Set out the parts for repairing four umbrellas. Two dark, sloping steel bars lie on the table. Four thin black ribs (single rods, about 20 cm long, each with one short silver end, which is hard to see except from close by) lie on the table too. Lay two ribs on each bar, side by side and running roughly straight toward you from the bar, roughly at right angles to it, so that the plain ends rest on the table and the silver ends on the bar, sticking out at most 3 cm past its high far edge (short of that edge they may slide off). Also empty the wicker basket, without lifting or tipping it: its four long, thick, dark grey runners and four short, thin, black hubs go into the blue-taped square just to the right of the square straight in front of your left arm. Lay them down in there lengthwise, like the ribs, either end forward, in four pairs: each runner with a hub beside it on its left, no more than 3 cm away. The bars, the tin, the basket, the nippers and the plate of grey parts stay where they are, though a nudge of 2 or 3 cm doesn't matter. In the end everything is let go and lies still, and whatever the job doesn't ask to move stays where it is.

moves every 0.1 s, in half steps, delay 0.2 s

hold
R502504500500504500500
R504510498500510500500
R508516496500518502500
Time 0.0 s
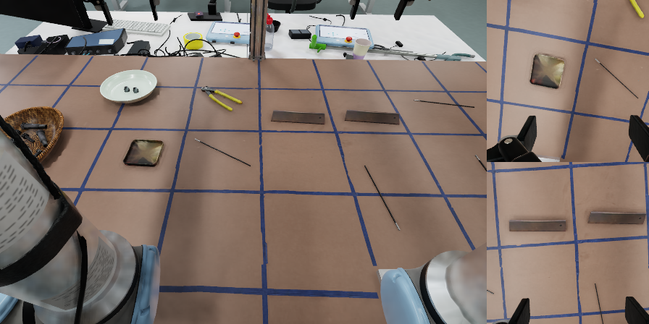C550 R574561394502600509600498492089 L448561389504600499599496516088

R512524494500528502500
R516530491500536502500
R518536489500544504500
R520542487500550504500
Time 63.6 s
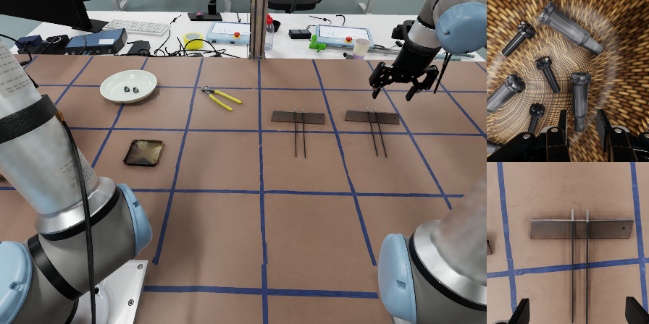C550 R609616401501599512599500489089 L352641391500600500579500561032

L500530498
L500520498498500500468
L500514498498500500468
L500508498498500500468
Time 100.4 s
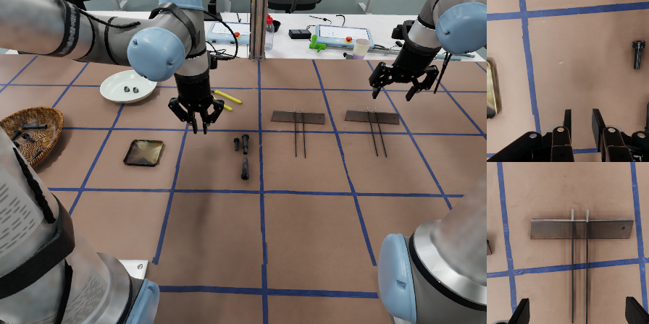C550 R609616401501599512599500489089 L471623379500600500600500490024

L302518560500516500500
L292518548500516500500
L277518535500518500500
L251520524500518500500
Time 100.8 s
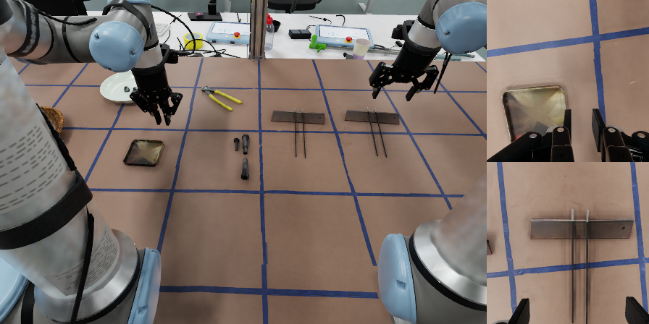C550 R609616401501599512599500489089 L444626389500600500599500483024

L298516514500516500500
L286518501500516500500
L277518487500516500500
L259520472500518500500
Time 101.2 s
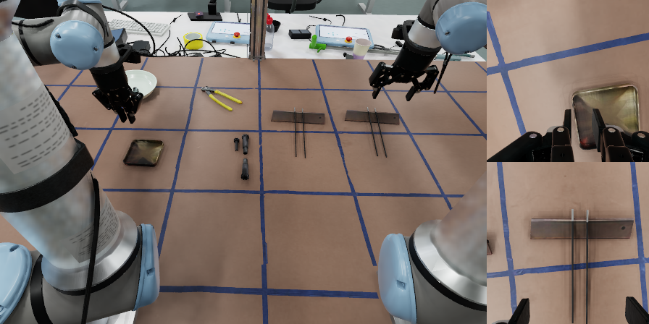C550 R609616401501599512599500489089 L417628392500600500597500476024

L250522456500518502500
L253522440500520502500
L269520429500518500500
L291520422500518500500
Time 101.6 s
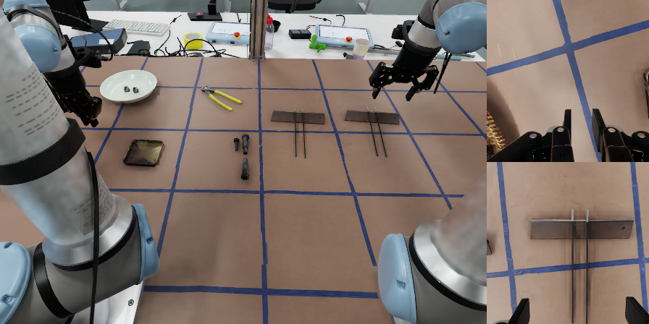C550 R609616401501599512599500489089 L389630389500600500595500469024

L317518421498514500500
L347516428498512500500
L379512439498510500500
L414508453500508500500
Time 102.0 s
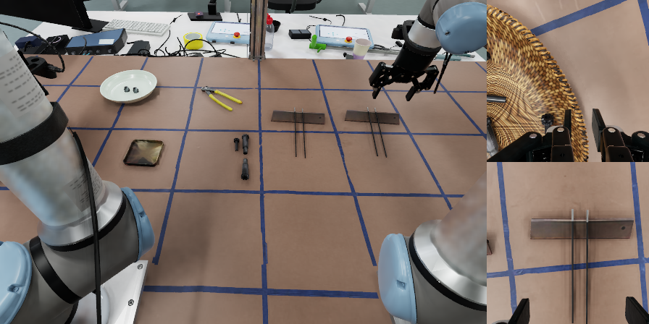C550 R609616401501599512599500489089 L364632380500600500593500462024

L445506468
L469504481
L484504491
L494504494
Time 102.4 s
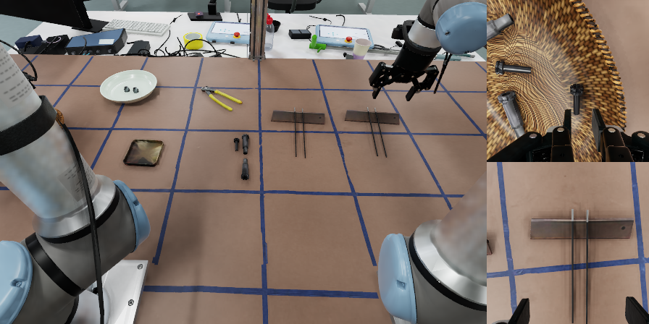C550 R609616401501599512599500489089 L354633375500600500591500460024

L498504496
hold
hold
hold
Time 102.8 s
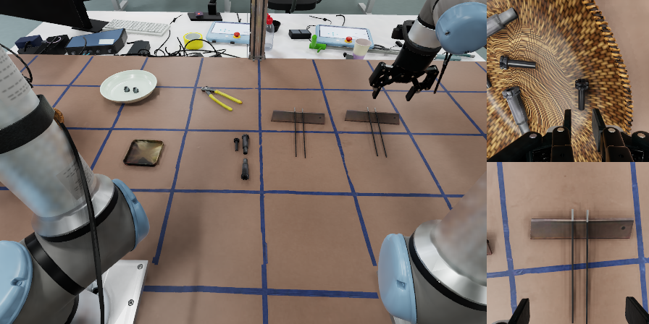C550 R609616401501599512599500489089 L353633374500600500591500459024

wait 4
L502510502
L502522502
L500534502
L500542500
L500544500
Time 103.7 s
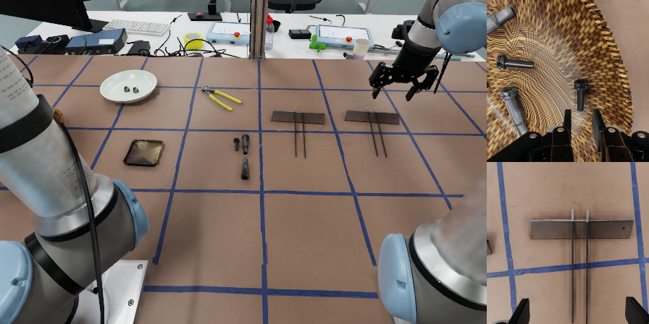C550 R609616401501599512599500489089 L353635374500600500591500459024

L500546500
L500546500
L500548500
L500546500
